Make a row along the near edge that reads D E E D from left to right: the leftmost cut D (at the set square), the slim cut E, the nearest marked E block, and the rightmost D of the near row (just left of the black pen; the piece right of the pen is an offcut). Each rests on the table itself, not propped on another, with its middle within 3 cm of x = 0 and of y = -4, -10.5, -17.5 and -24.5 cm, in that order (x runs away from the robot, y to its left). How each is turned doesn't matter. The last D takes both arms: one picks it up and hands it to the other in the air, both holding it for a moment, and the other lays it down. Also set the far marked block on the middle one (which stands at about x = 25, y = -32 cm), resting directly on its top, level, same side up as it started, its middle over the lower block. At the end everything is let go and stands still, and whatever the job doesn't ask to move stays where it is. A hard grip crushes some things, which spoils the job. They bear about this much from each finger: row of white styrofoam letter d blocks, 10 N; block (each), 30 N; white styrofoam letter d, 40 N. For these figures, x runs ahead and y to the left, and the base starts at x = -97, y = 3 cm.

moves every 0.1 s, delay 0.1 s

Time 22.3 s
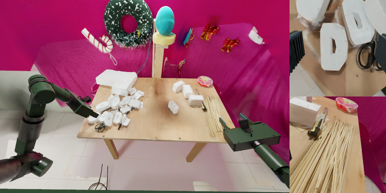C545 R603623337502532595596472507086e626642201 L432632353526592528574499433070e382632294 E500546

L490517496500499500488
L488521494500499500495e474504479
L489521495e472502479
L492519497
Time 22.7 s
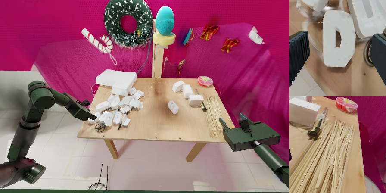C545 R603623337502532595596472507086e626642201 L428639352526592528575499434059e376634289 E500546

L497516498
L499515499
L500515500
L500509500e494501494
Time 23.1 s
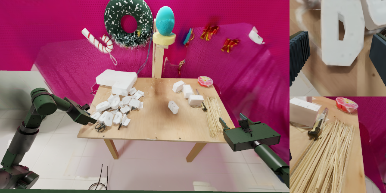C545 R603623337502532595596472507086e626642201 L428645351526592529575499434059e372635283 E500546

L500503499e495498498
hold
hold
hold
